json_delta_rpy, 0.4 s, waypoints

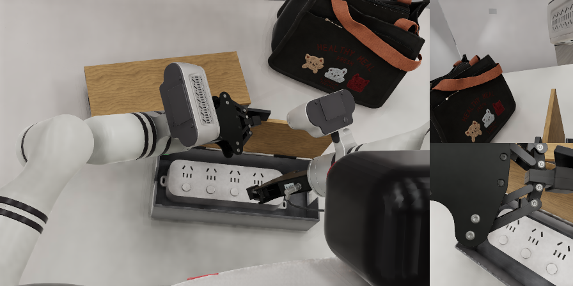R 252 -19 114, 16 45 -88, 43 -83 -34, 0. L 338 -8 189, 31 -84 -44, -94 -20 -27, 0. Camera -2 196 863, 41 -19 -89, -9 -98 17

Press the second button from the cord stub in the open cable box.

{"right": {"position": {"x": 29.8, "y": 16.8, "z": -42.6}, "rotation": {"roll": 1.9, "pitch": -2.6, "yaw": -1.7}}, "left": {"position": {"x": -0.1, "y": 0.1, "z": 0.5}, "rotation": {"roll": 0.5, "pitch": -0.3, "yaw": 0.2}}}
